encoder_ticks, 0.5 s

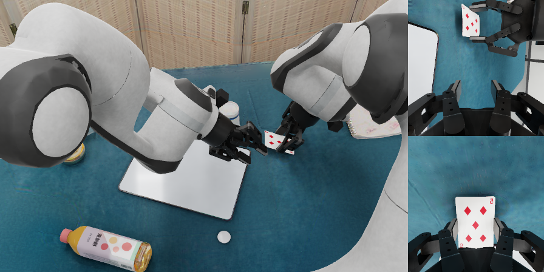R joints -23 30 14 -123 26 148 21, 561 -290 30, 5 35 -93, -99 16 1, 51. L joints -15 30 -21 -117 -71 145 -7, 468 -193 99, -11 -74 -67, -10 -66 75, 45. Camera -102 -31 875, 63 -5 -77, -8 -100 0
1783,2386,2211,653,2344,3728,2286,51,1879,2389,1809,716,1238,3693,1969,45

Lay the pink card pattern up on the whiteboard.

1623,2285,2314,498,2562,3667,2035,11,1879,2389,1809,716,1238,3693,1969,45
